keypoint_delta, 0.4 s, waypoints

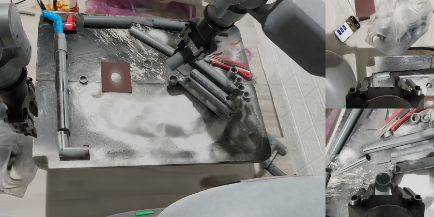R 219 739 576, -17 98 10, 60 18 -78, 32. L -99 715 340, 20 98 2, -12 0 99, 44. Camera 841, 19 85 49, 98 -22 0

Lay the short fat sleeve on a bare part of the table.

R566516381445477477406472484 L500500500500500505501500496
